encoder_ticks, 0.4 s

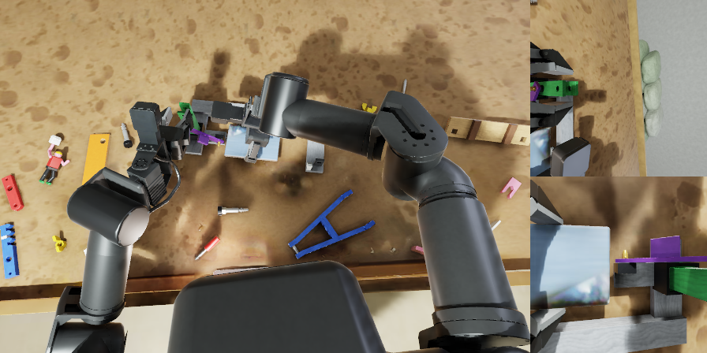R joints 104 -168 -81 -66 -47 51 33, 515 -1 20, 6 26 -96, 98 -20 0, 100. L joints -7 22 -11 -127 37 58 21, 534 161 182, 89 -20 -42, -22 -98 0, 38. Camera 146 -2 848, 30 -4 -95, -11 -99 0
3234,140,1129,1294,1514,2629,2425,100,1973,2298,1921,608,2467,2710,2283,38

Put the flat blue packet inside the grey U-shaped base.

3240,134,1130,1308,1518,2622,2426,89,1973,2298,1921,608,2467,2710,2283,39
